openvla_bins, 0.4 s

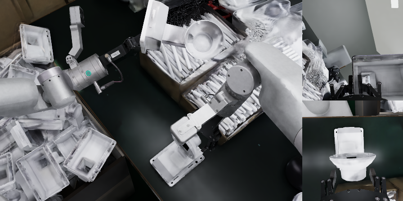R 114 90 785, -31 56 77, -63 -72 28, 70. L 4 -152 715, 87 -49 -1, -2 -2 -100, 10. Camera 882, 0 -43 -90

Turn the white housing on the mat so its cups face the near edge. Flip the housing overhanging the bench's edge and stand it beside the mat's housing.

135 122 115 146 115 135 255 141 142 129 128 155 109 0
